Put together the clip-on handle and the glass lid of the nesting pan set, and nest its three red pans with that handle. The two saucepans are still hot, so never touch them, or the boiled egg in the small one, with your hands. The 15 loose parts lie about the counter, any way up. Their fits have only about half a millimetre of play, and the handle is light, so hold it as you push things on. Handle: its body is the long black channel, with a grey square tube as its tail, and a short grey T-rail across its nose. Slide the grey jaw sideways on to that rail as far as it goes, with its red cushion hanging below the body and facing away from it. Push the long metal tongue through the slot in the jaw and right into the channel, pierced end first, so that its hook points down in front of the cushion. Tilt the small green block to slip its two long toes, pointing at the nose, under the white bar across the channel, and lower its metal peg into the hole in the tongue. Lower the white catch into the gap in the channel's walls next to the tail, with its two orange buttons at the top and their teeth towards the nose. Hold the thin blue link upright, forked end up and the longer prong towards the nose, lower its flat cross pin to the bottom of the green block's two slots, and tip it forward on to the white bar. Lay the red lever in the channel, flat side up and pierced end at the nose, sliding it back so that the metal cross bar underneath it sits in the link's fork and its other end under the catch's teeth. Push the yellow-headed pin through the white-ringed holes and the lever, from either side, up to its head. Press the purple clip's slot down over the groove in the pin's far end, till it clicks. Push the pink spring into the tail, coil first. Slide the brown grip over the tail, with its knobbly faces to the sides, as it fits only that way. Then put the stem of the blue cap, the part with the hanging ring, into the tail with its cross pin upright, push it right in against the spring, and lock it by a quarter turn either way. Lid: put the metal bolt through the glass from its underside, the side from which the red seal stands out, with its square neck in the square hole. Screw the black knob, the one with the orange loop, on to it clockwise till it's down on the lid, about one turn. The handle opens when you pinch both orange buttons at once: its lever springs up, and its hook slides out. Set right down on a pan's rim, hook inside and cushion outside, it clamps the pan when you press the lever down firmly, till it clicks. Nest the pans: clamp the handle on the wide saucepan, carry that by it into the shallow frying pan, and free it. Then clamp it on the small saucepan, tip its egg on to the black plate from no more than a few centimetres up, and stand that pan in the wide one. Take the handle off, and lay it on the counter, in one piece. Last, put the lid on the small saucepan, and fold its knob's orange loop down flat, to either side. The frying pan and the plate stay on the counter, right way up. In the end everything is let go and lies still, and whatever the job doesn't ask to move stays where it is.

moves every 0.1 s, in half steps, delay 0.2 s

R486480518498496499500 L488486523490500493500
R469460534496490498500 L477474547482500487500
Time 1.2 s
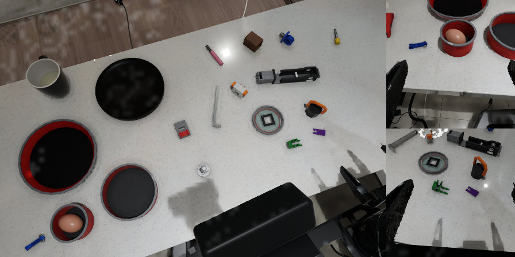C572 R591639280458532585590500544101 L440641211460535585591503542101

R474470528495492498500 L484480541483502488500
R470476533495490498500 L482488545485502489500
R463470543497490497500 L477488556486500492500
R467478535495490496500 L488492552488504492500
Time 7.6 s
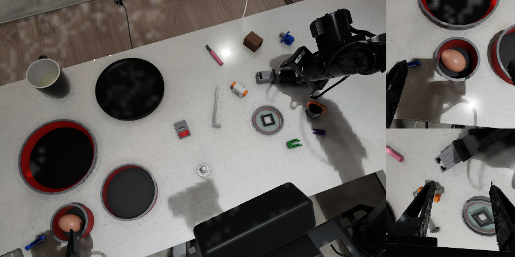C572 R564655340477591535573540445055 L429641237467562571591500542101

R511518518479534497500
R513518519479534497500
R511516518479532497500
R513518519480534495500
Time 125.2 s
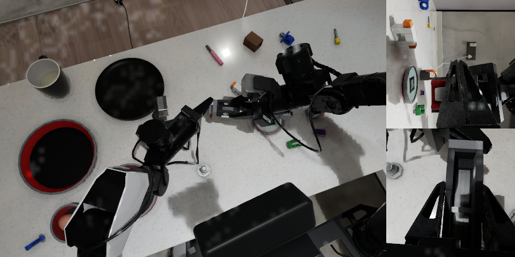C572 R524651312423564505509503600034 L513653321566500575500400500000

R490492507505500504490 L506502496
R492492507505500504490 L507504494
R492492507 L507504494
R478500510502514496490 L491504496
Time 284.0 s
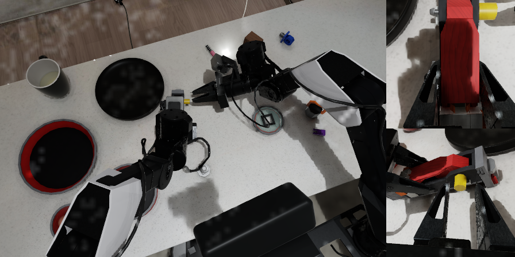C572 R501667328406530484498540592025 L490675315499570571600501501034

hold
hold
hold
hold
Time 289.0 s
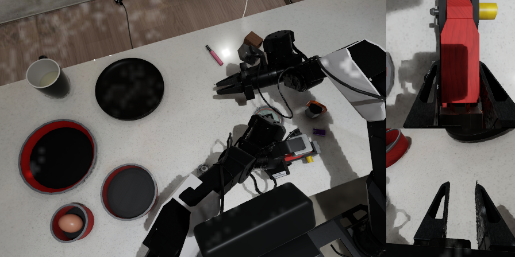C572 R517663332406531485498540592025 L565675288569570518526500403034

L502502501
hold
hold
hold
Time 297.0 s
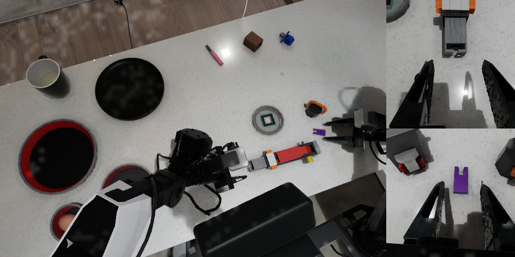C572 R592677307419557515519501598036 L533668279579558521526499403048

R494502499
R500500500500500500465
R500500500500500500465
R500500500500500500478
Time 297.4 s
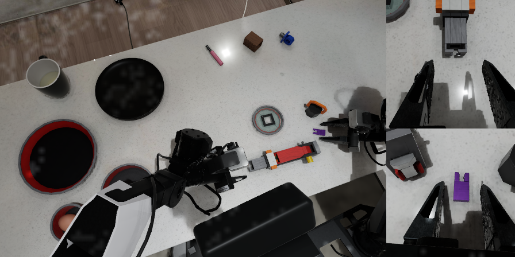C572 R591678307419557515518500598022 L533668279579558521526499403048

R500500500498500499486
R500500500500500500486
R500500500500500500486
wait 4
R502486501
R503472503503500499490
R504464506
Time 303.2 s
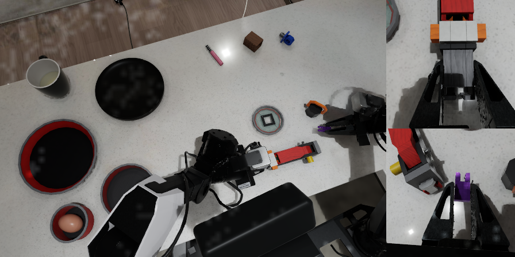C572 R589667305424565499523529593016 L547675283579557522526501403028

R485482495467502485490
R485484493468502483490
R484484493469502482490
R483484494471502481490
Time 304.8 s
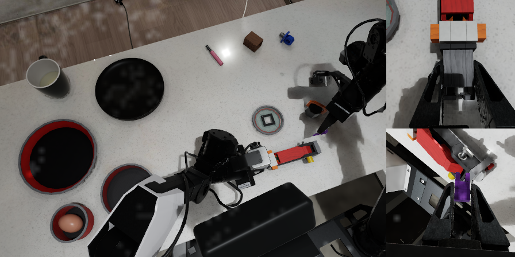C572 R581657299470582451572553544016 L547675283579557522526501403028

R484496493491506465490
R484496493493504466490
R482500492496504465490
R482502492500506465490
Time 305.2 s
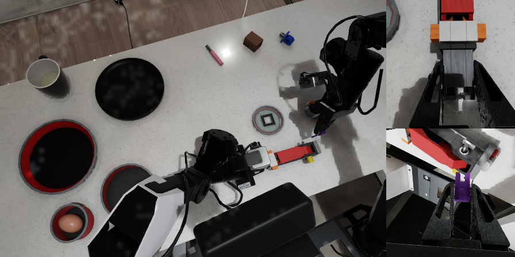C572 R579656298488584447586536536016 L547675283579557522526501403028

R482502492502506466490
R482502492505506465490
R482504492507506466490
R482508492510506467490
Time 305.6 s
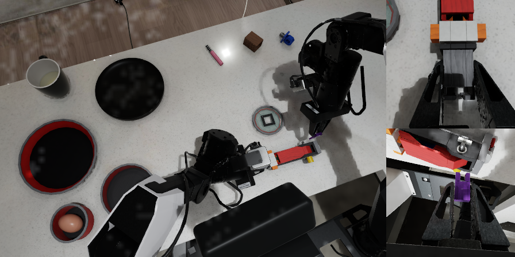C572 R576656297506585448595511530016 L547675283579557522526501403028

R482510492511504470490
R485508493506500481490
R492510494501498492490
R499514497
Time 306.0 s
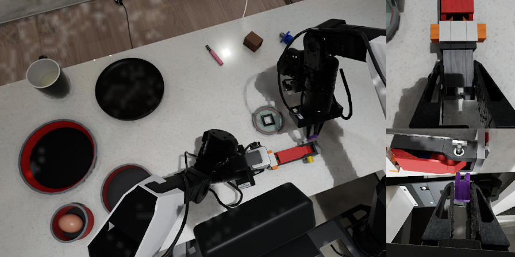C572 R574657296521586453596491526016 L547675283579557522526501403028

R499516497502500496490
R500516496
R500510496
R500506496
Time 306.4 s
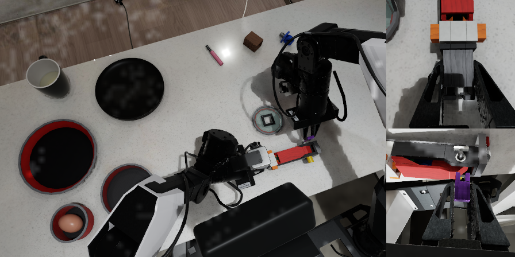C572 R574660296523586454596489526016 L547675283579557522526501403028

R499504497
hold
hold
hold
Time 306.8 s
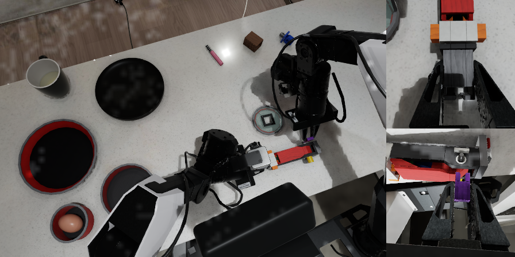C572 R574660296523586454596488526016 L547675283579557522526501403028

hold
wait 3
R499506502
R500510504
R500510504
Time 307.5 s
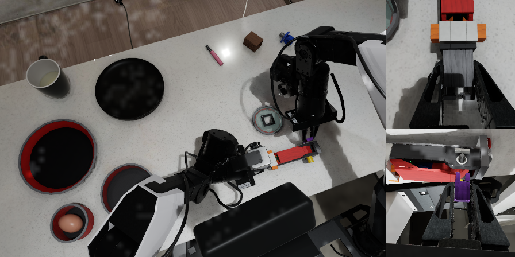C572 R573661295523586454596488526016 L547675283579557522526501403028

R502510505
R502512505502502501490
R502510505
R503504503
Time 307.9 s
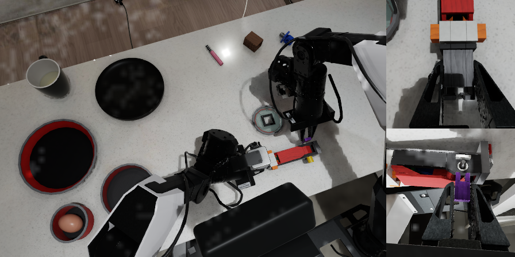C572 R573663296523586454596488526016 L547675283579557522526501403028

R503500503
hold
hold
hold
hold
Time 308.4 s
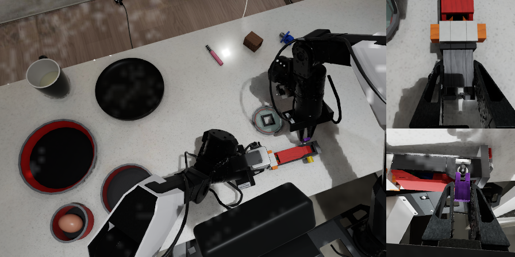C572 R573663296523586454596488526016 L547675283579557522526501403028

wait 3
R499500497
R497500497502498501490
R499500493
R500500491
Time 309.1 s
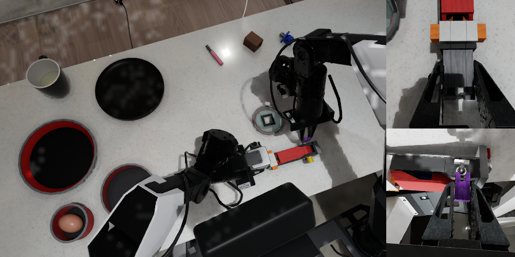C572 R573663297523586454596488525016 L547675283579557522526501403028

R500500491
R499500493
R500504496
R501506498
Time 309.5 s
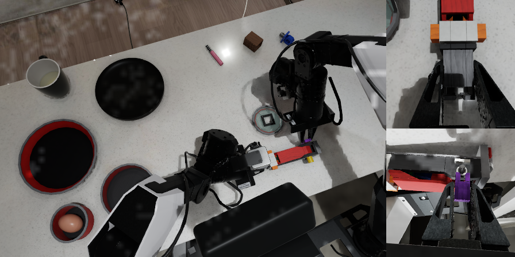C572 R574664295523586455596488526016 L547675283579557522526501403028

R501506498
R503506499
R502506501
R502506501
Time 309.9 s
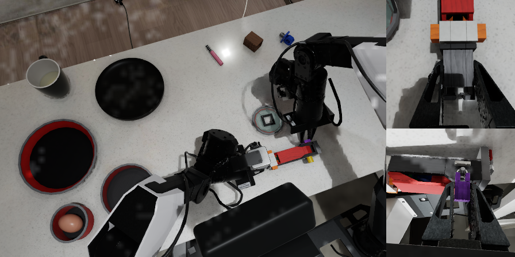C572 R574665295522587455596488526016 L547675283579557522526501403028

R502508501
R502508501
R502510501
R502510501
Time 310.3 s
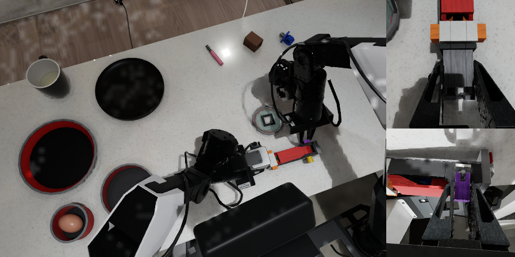C572 R574666296523587455596488526016 L547675283579557522526501403028

R502512501
R502512501
R502508501
R500500500
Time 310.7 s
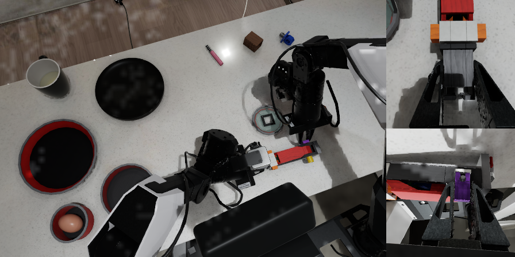C572 R574667296523587455596488526016 L547675283579557522526501403028

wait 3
R501504498
R501508498498502499490
R501510498
R503514499
R500500500
R500500500500500500490
R500500500
hold
R500500500500500500514
R500500500500500500510
R500500500500500500508
hold
hold
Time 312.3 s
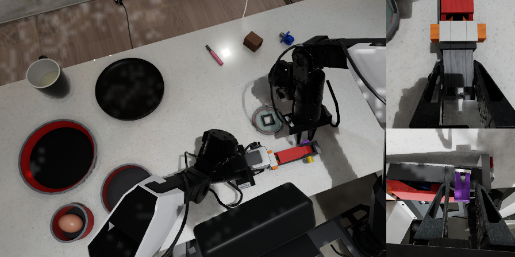C572 R574667296522586455596489526025 L547675283579557522526501403028

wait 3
R497490507
R492478512
R487458525
R483444532
R488464523
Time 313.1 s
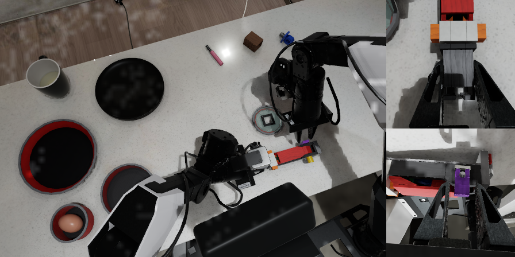C572 R573663297523586454596488526025 L547675283579557522526501403028

R495488511
hold
hold
hold
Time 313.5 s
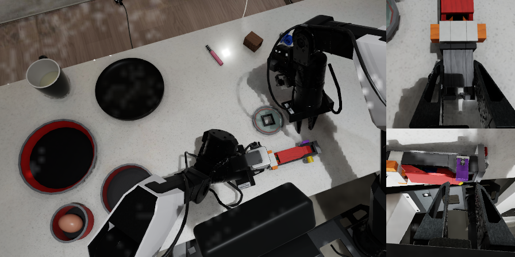C572 R571659300522586455596488526025 L547675282579557522526501403028

hold
L500484500
L500468500
L478462481499496502490
L459460464500494500490
L463462470
L460460471504494495490
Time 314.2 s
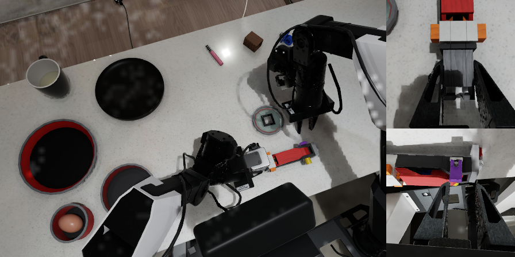C572 R572659300523586455596488526025 L543673278577560522528499404028

L453460468506490496490
L444456459505490498490
L466464478506494496490
L465466480506490496490
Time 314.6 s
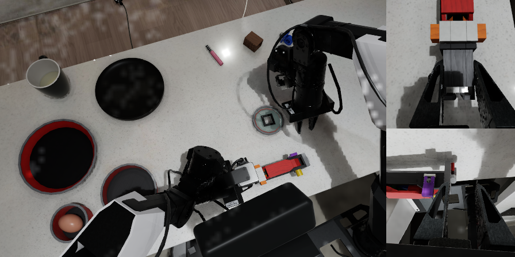C572 R572659300523586455596488526025 L534670269576561524531499405028

L453468472504486495490
L439466460503486497490
L461470480506492496490
L458476486506486496490
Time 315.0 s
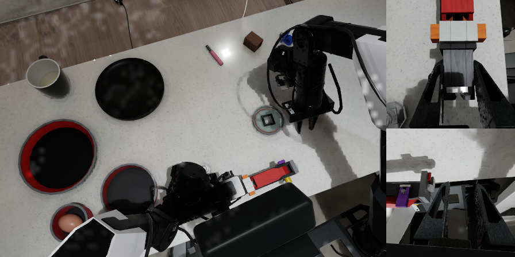C572 R572659300523586455596488526025 L526667262574561529538499407028

L446482483506480496490
L437484474503478497490
L462500501504480495490
L485512524506482496490
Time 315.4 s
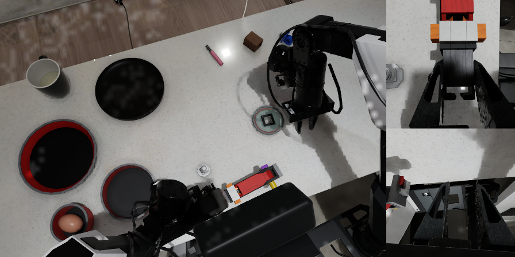C572 R572659300523586455596488526025 L517667257570561537547499412028

L496518533506484496490
L498518523503488497490
L499512517503494497490
L501508512
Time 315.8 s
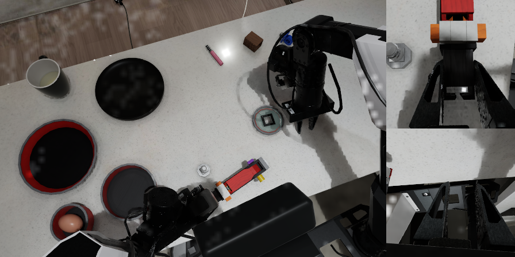C572 R572659300523586455596488526025 L515671260566560544556499417028

L500504509
L501502507
L501500507
L500502504
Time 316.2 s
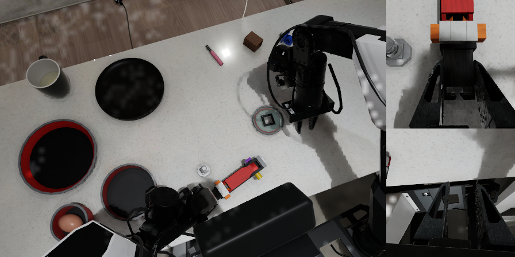C572 R572659300523586455596488526025 L515674262566559546557499418028

L498504504
L498506504
L498506504
L497504501
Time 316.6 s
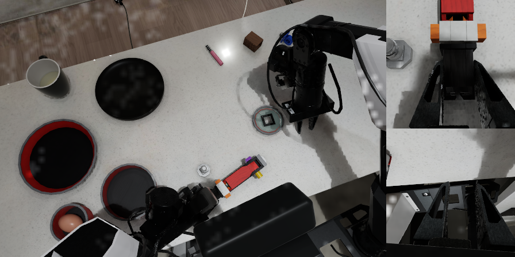C572 R572659300523586455596488526025 L515675262567558547557500418028

hold
hold
hold
hold
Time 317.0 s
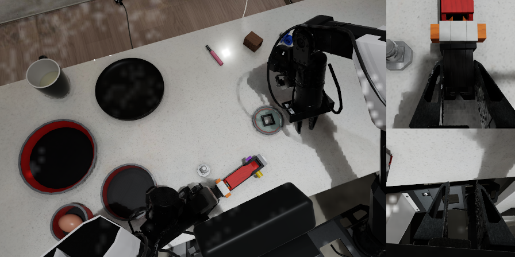C572 R572659300523586455596488526025 L515675262567557547557500418028

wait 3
L498500499500500500523
L498500499500500500523
L498500499500500500519
L503496503
L503496503
L503496503
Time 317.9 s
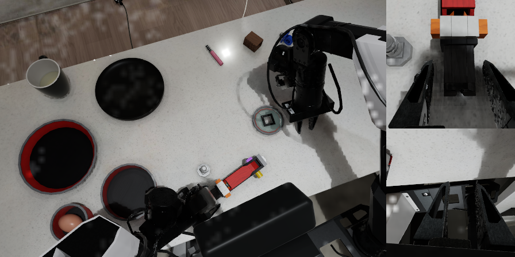C572 R572659300523586455596488526025 L515676262567558546557500418049

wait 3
L496494498
L491488496
L483480490
L476474485
L466470478
L460466473
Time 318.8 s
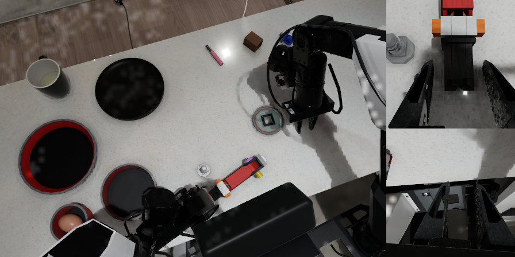C572 R572659300523586455596488526025 L512673261567558547557500418049

L471476482
L487488494
hold
hold
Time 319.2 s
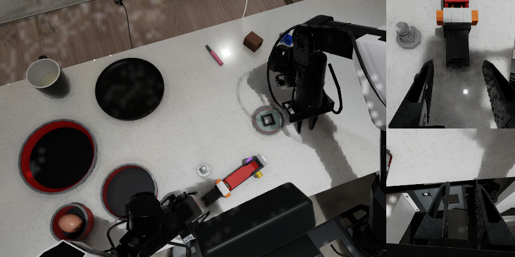C572 R572659300523586455596488526025 L507668258567557547557500418049

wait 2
R487504514512496508509 L516480509490500508505
R472508529521492516509 L530458520479500517505
R472506527519492515505 L537440530489500510500
R470504528521492516500 L542444534490500513500
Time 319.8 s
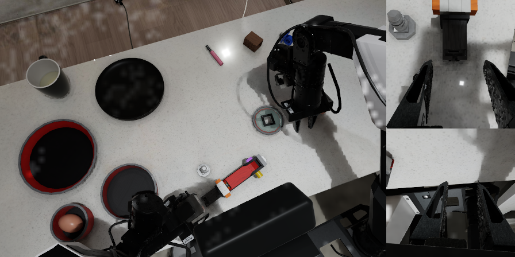C572 R570660304519590461596491527032 L508668257562568540557496418053

R466508537527490519500 L544462529479498523500
R459510543531490523500 L555464534480500526500
R459508543531490523500 L559468535481502527500
R460508541532490521500 L558484533482504531500
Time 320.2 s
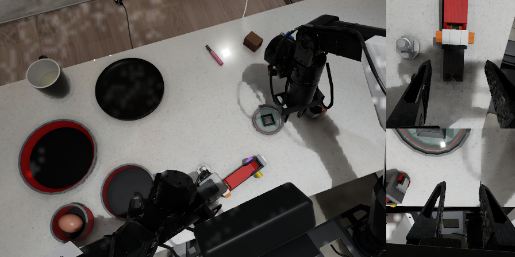C572 R563662311509597478595498531033 L515660263551580532559494420053

R460508541532490521500 L559492535485506533500
R460508541530490520500 L559508535488506532500
R460508541530490520500 L560522533492506533500
R460508541531490518500 L539518520495504522500
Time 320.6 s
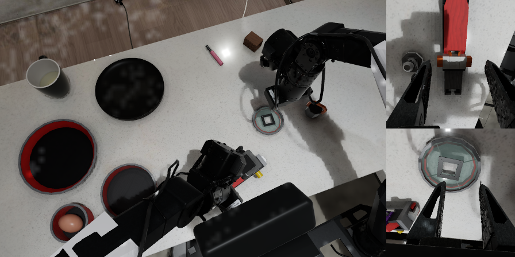C572 R555664322494600503592504538033 L525659270529594520558499419053

R460510541533490519500 L524510506499502506500
R458510540533490519500 L505496502
R459510538531492518500 L502492505
R459510538531492518500 L501494503
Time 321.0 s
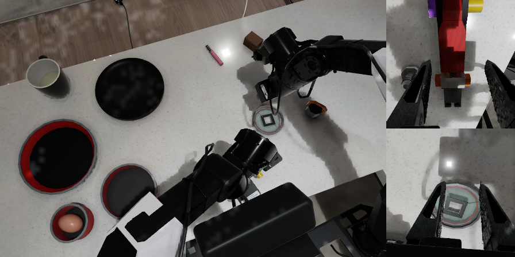C572 R548666331482596523589506544033 L529661272523596517556501417053

R460512539532492517500 L501496503
R460514539532492517500
R459516538532492517500
R459520537530494516500
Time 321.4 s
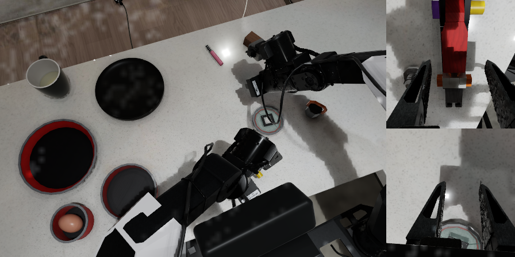C572 R540666341469585543586506550033 L529661272523596518557502418053

R459520537530494516500
R459518537530494516500
R459520537531496514500
R474518519518496508500
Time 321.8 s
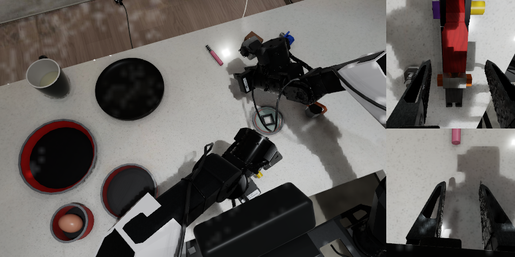C572 R532668350458568560584504554033 L529661272523596518557502418053

R476518514515496507500
R475510517517498510500
R472504523519498511500
R480514511511496505500
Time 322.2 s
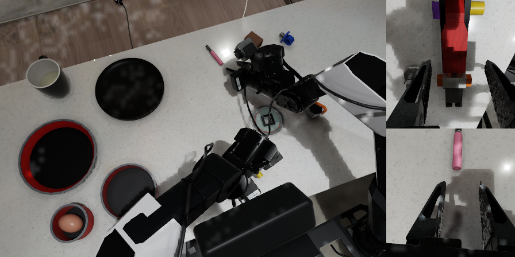C572 R528669356453555569583501555033 L529661272523596518557502418053

R485514509
R488512508
R489508510
R489508510
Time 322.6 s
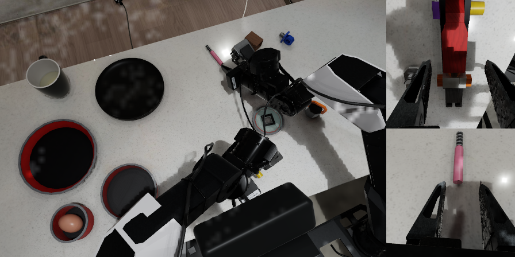C572 R525671358452551571583500556033 L529661272523596518557502418053

R489508510
R489508510
R493508506
R497506503
